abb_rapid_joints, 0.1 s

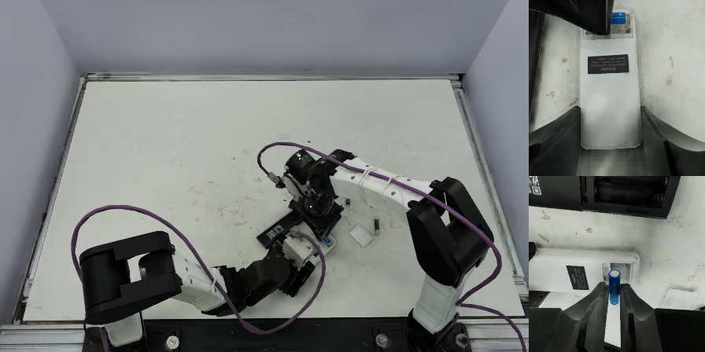R joints 39 105 71 -53 -2 -3, 236 -108 41, 4 7 -100, 68 -74 -3, 9. L joints -73 100 30 40 -21 -12, 170 -53 19, 58 -67 -47, -75 -66 0, 54. Camera -153 26 947, 51 0 -86, -1 -100 0
T_ROB_R: MoveAbsJ [38.6,104.7,71.3,-52.9,-1.7,-3.4], vmax, fine, tool0;
T_ROB_R: g_MoveTo 9.2;
T_ROB_L: MoveAbsJ [-72.8,99.8,30.0,39.9,-20.6,-12.4], vmax, fine, tool0;
T_ROB_L: g_MoveTo 53.7;

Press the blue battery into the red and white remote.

T_ROB_R: MoveAbsJ [38.5,106.4,71.3,-52.9,-1.9,-3.5], vmax, fine, tool0;
T_ROB_R: g_MoveTo 0.0;
T_ROB_L: MoveAbsJ [-72.8,100.6,29.1,35.8,-19.8,-12.2], vmax, fine, tool0;
T_ROB_L: g_MoveTo 20.4;
